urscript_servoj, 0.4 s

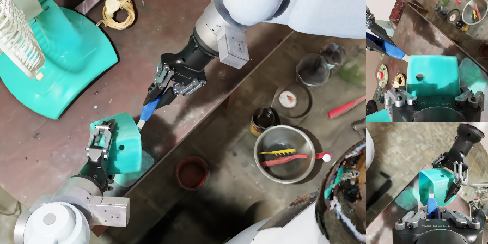R joints -1 43 -27 110 2 2 -66, 424 10 216, 7 66 -75, 57 59 57, 21. L joints -20 -16 75 -124 9 6 22, 430 100 146, 46 -58 -67, -53 43 -73, 91. Camera 76 201 1218, 27 -20 -94, -60 -80 0
servoj([-0.0258, 0.7425, -0.4792, 1.9153, 0.0384, 0.0355, -1.1578]) # right
rq_move(203) # right
servoj([-0.3525, -0.2777, 1.3036, -2.1649, 0.1555, 0.1011, 0.3840]) # left
rq_move(31) # left

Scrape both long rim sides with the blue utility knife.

servoj([-0.0218, 0.7712, -0.5085, 1.8050, 0.0144, 0.1107, -1.1394]) # right
rq_move(255) # right
rq_move(132) # left
